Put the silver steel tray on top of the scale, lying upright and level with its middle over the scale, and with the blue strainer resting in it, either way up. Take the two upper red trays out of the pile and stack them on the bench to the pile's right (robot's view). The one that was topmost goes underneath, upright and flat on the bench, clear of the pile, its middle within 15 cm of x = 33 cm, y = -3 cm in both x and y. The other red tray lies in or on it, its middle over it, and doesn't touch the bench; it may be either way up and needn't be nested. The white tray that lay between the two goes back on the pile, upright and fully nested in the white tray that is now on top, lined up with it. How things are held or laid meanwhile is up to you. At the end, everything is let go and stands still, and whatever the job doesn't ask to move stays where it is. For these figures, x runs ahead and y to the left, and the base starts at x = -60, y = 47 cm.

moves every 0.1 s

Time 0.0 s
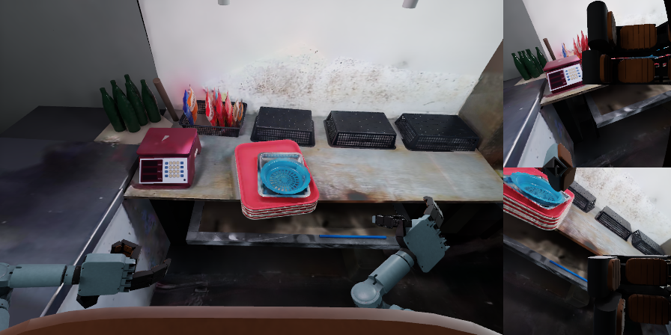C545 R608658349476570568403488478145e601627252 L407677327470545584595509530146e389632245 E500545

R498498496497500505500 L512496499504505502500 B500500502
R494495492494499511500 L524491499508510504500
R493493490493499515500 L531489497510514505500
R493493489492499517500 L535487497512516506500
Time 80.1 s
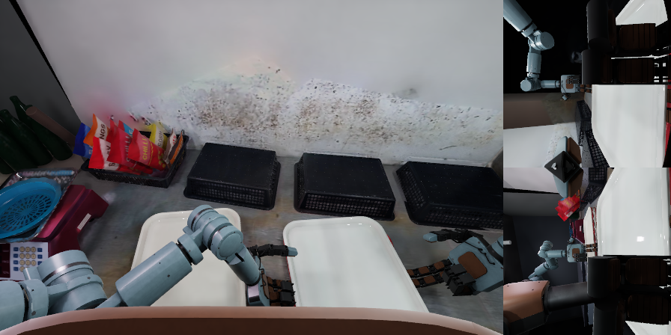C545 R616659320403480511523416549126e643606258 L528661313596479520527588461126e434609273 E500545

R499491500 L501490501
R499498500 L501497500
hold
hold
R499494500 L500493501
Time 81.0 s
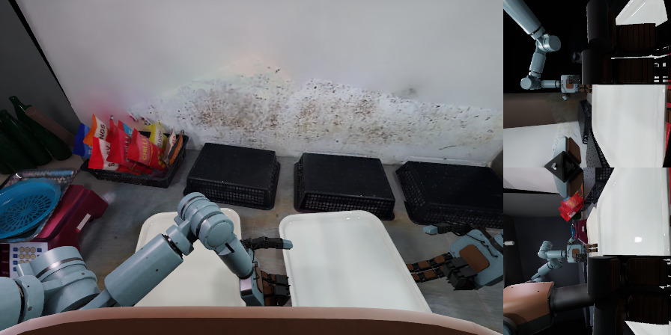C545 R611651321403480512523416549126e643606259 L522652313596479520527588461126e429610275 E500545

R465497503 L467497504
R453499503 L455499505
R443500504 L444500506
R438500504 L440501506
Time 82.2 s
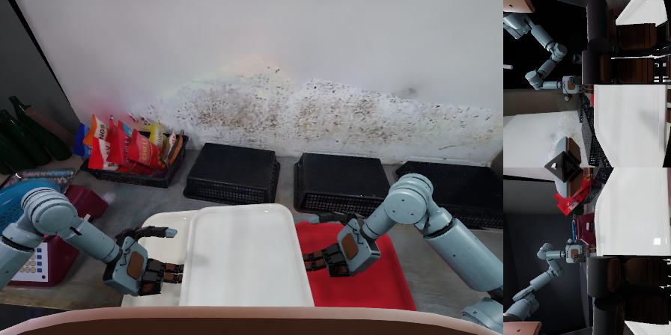C545 R535651329403480511523416549126e603615275 L447651321596478520528588462127e367613268 E500545

R436498505 L437501506
R436498505 L438501506500498500500
R437498504 L438501506
R446498503 L447501505
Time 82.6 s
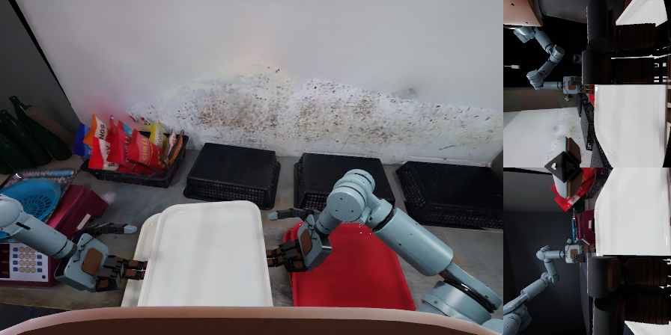C545 R509651332402481510522416549127e586610281 L421651323595478520528588462127e351604261 E500545

R455499502 L456501505
R467506502 L468507503
R476513501 L477514502
R487514500 L488515501
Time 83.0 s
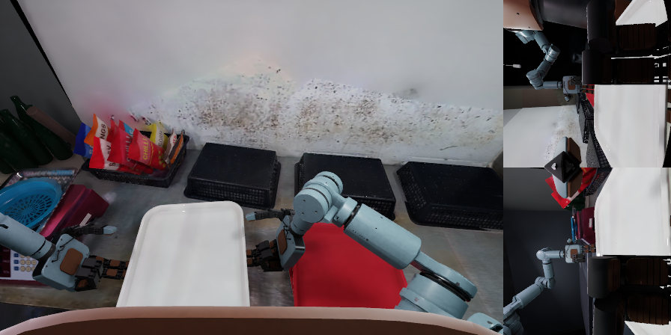C545 R497655334402480510522416549126e575605282 L408655325595478521528588462127e346601258 E500545

R495512499 L497513501
R498507500 L500507500e505508498
hold
hold
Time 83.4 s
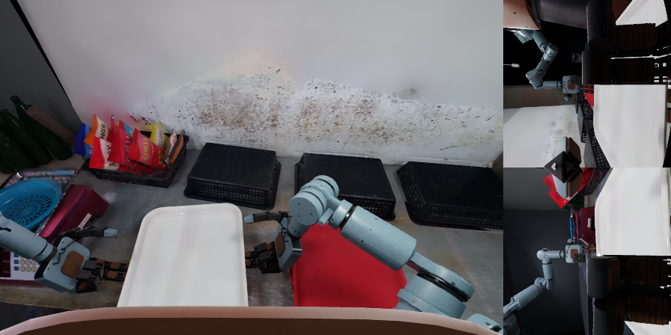C545 R496658334402480510522416549126e574605282 L407658325595478521528588462127e347603257 E500545

hold
hold
R497502496 L499502497
R494505494 L496505494
R495508496 L497508496
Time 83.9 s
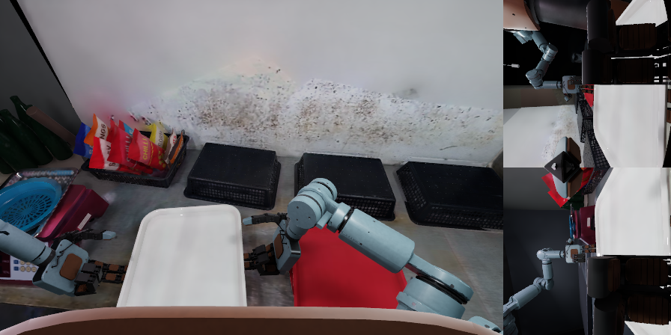C545 R495659333402480510522415549126e573606281 L406659323595478521528588462127e347603255 E500545

R498509498 L499510499
R499505499 L501506500
Re502498503
Re502498503
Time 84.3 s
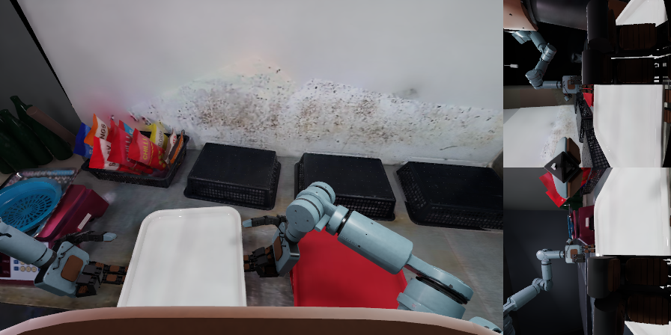C545 R495661333402481510522416549126e573606281 L406661323595478521528588462125e347604255 E500545

hold
hold
R499500500500499501523 L501499500500500500522
R499500500500499501523 L501499500500500500522
